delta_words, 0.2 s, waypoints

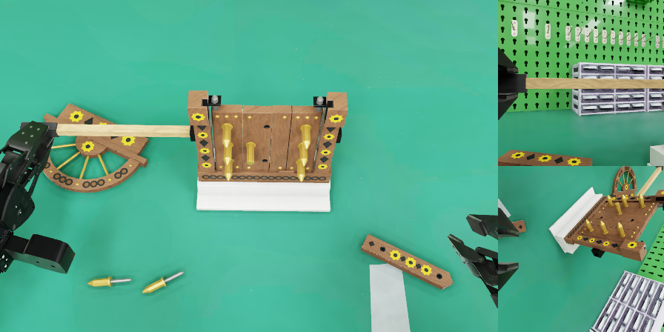R 262 647 281, -44 58 69, 73 -21 65, 27. L -293 689 450, 35 0 94, -1 100 0, 20. Camera 832, 0 86 50, 100 0 0

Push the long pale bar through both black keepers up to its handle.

R right 0 open 1 L right 19 down 1 tipaway 0 close 20
